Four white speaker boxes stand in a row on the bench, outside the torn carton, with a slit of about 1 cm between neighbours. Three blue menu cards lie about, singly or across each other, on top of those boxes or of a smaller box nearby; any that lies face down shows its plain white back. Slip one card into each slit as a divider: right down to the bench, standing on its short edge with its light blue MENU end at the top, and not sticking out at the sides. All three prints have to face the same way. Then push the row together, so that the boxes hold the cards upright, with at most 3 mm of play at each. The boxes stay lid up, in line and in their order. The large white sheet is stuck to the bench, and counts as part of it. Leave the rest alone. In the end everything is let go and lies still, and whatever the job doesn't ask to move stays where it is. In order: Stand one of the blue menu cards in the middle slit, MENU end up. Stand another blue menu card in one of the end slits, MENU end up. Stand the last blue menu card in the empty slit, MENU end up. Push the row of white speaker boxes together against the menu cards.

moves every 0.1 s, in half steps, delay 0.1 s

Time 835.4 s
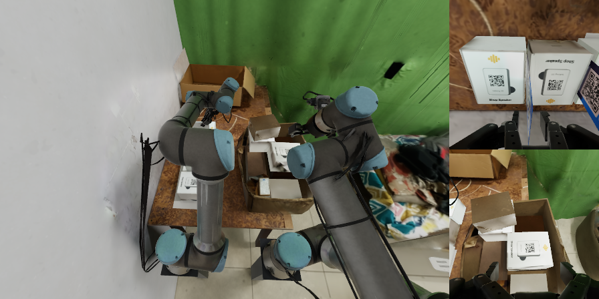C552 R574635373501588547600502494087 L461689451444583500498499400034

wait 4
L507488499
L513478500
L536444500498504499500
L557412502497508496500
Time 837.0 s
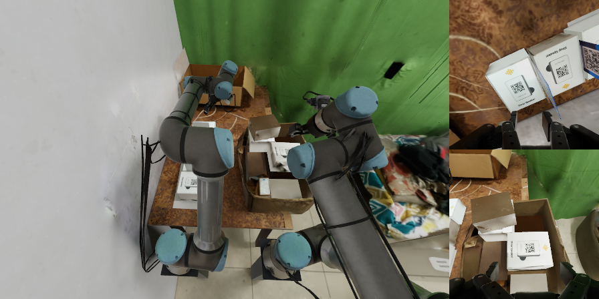C552 R574635373501588547600502494087 L468677465458590508452485414040

L462602657462594468508
L459620649461594467506
L457640626460592464505
L459652605461592463500
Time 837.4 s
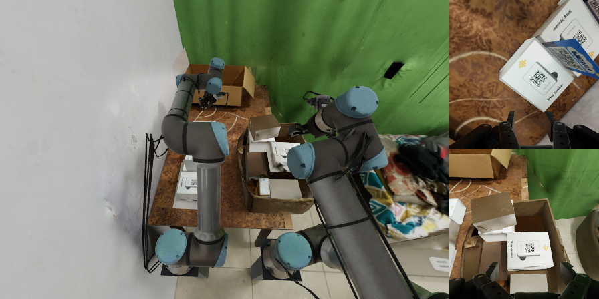C552 R574635373501588547600502494087 L464688484473596506421481442046

L464658567461588463500
L471658535463584462500
L479642505468572466500
L487624482472562471500
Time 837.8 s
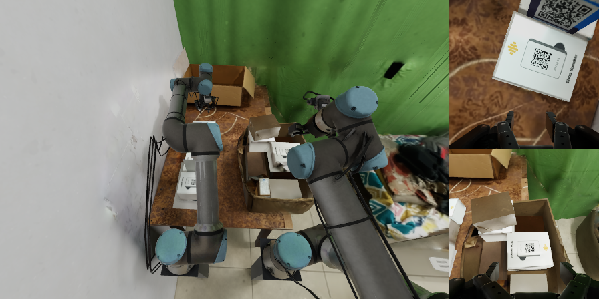C552 R574635373501588547600502494087 L459707493489599496403488478049

L492594476478546476500
L497570474484534483500
L499546479490522488500
L500528487495512493500
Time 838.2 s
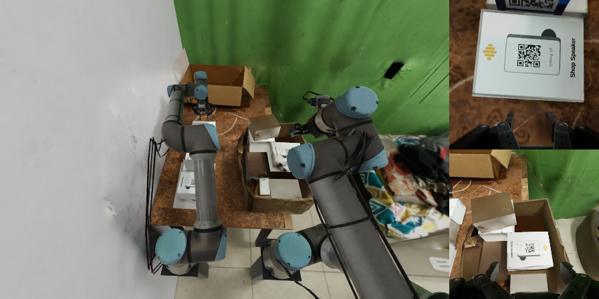C552 R574635373501588547600502494087 L458719491498599488400498500049

L502516492497506496500
L502508496
hold
hold
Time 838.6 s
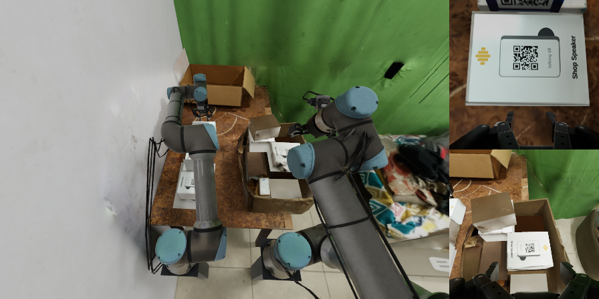C552 R574635373501588547600502494087 L458722490499599486400500504049

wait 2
L500496500
L500496500
L500496500
hold
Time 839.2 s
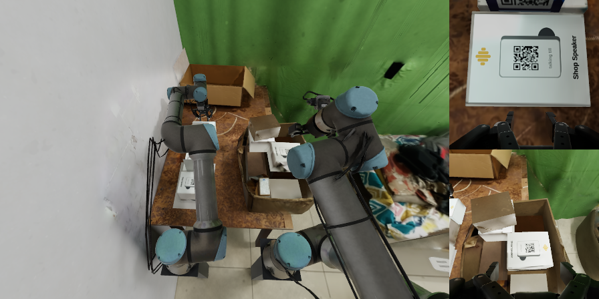C552 R574635373501588547600502494087 L458722490499599486400500504049

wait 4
L500504496
L498508490
L496514480
L496520471
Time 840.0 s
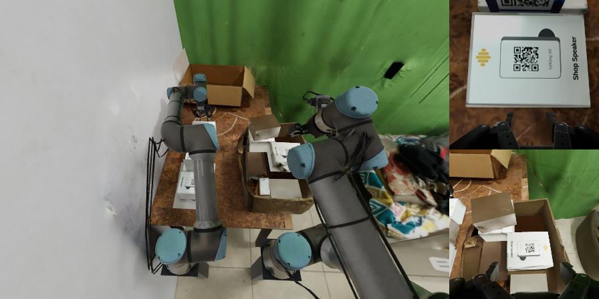C552 R574635373501588547600502494087 L458722489499599486400500504049

L496518467
L495514464
L495508464
L495504464
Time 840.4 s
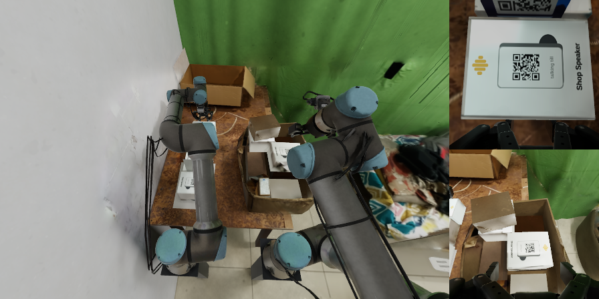C552 R574635373501588547600502494087 L458724486499599486400500504049

L495502464
L497502465
L497502470
L497502474
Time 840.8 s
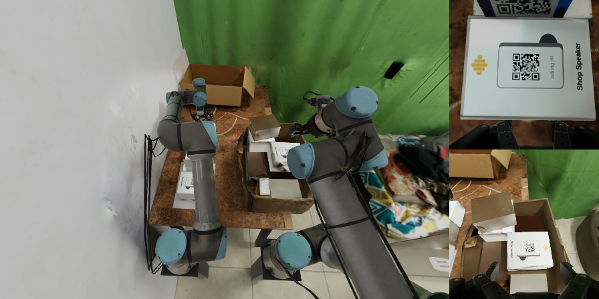C552 R574635373501588547600502494087 L457724482499599486400500504049

L498502481
L497502487
L499502493
L498502495
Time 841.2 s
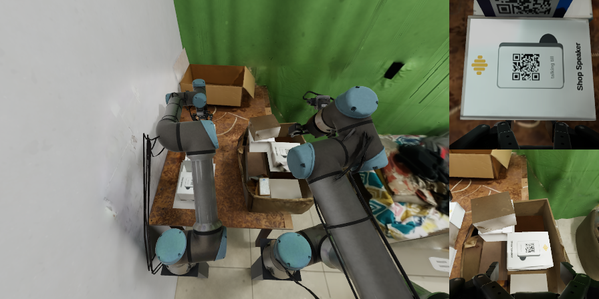C552 R574635373501588547600502494087 L457724479499599487400500504049

L499502497
L499502497
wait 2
L499494506
L499488515
L500462531
L502440546
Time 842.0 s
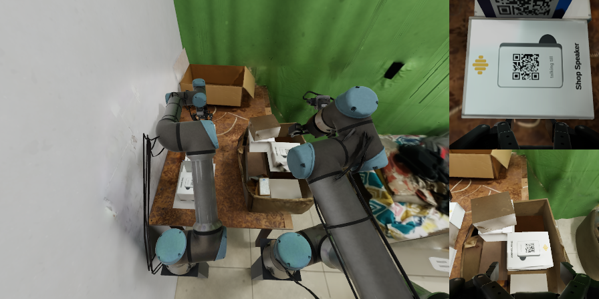C552 R574635373501588547600502494087 L457723480499599487400500504049

L502420546
L503404539
L503416526
L502430514
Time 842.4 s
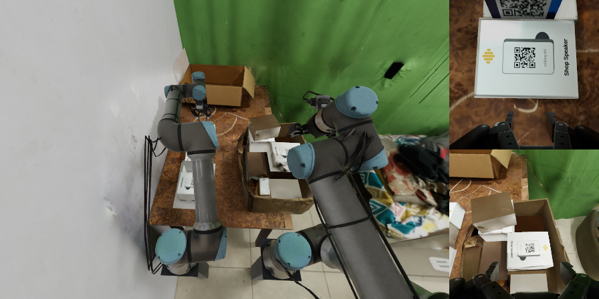C552 R574635373501588547600502494087 L457714485499599487400500504049

L503454508
L503474504
L502488501
hold
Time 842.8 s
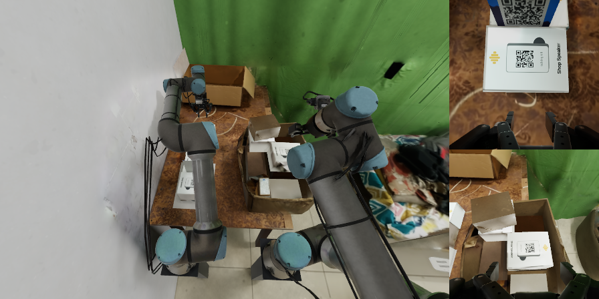C552 R574635373501588547600502494087 L457707487499599487400500504049

hold
hold
L502504501
L502504501
hold
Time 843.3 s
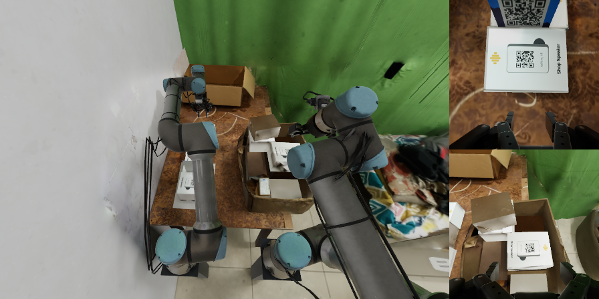C552 R574635373501588547600502494087 L457707487499599486400500504049

hold
hold
hold
hold
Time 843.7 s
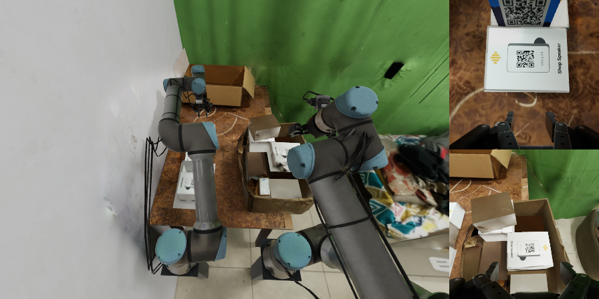C552 R574635373501588547600502494087 L458707487499599486400500504049

hold
hold
hold
hold
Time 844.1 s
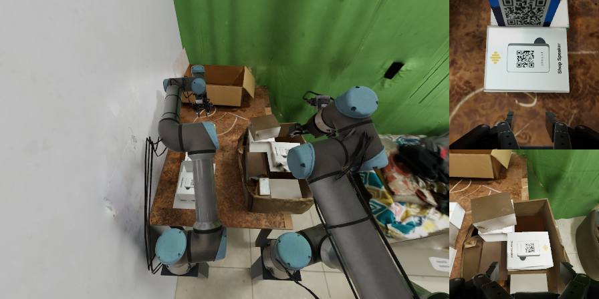C552 R574635373501588547600502494087 L458707487499599486400500504049

hold
hold
hold
hold
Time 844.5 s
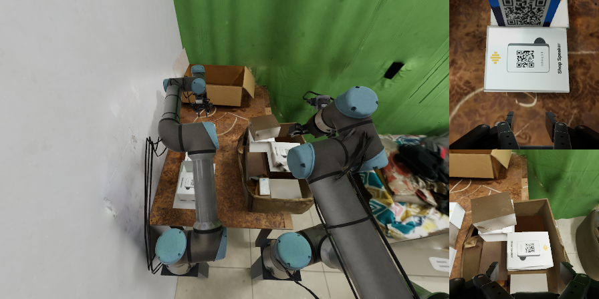C552 R574635373501588547600502494087 L458707487499599486400500504049

hold
hold
hold
hold
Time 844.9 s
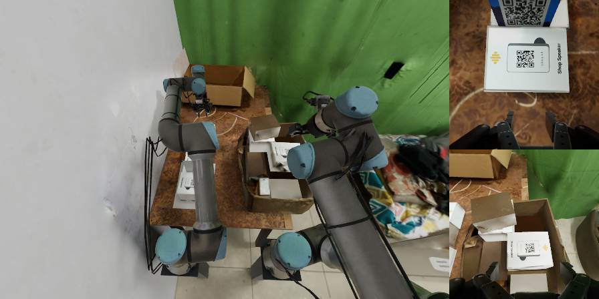C552 R574635373501588547600502494087 L458707487499599486400500504049

done
